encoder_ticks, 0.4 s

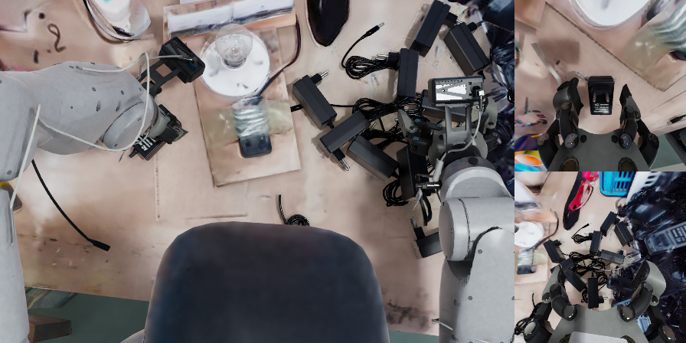R joints -89 -79 92 -125 -77 -4 64, 452 -243 171, 78 12 -61, 16 -99 1, 121. L joints -26 -79 75 -93 -42 0 -6, 428 181 39, 20 -17 -96, -62 -78 0, 69. Camera 142 0 1280, 17 2 -99, 10 -100 0
1030,1154,3098,621,1171,2006,2779,121,1750,1151,2903,994,1568,2046,1978,69

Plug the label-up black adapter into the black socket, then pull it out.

1030,1154,3098,621,1171,2006,2779,121,1778,1145,2902,1015,1569,2049,1985,68
